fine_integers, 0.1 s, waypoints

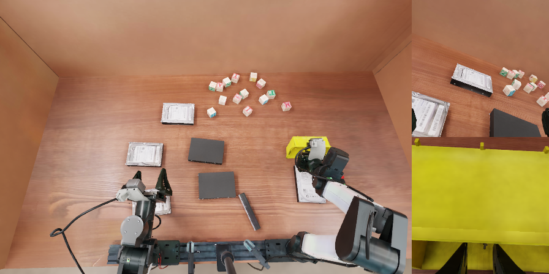R 348 -341 40, 72 0 -70, 1 -100 1, 20. L 239 230 185, 100 -6 -7, -3 -92 39, 91. Camera 74 56 881, 38 0 -92, -1 -100 0
34771,-34088,3974,28884,141,12242,1966,23939,23049,18495,20613,3571,19057,9100

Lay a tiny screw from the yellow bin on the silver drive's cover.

35577,-34404,2899,29067,-296,11788,1890,23937,23049,18525,20603,3569,19066,9100
